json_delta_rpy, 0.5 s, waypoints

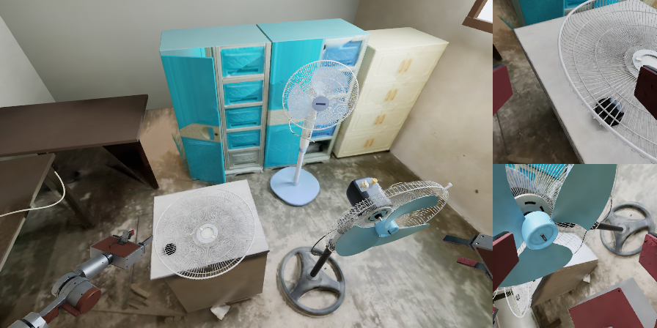R 385 -641 313, 66 30 -69, -44 -59 -68, 84. L 529 427 149, 79 -28 -54, -31 -95 5, 84. Base. Camera 62 3 1010, 71 0 -70, -1 -100 0

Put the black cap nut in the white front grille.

{"right": {"rotation": {"roll": -0.1, "pitch": 0.0, "yaw": -0.1}}, "left": {"position": {"x": -31.5, "y": 17.9, "z": -75.7}, "rotation": {"roll": -3.9, "pitch": -13.6, "yaw": -26.2}}}
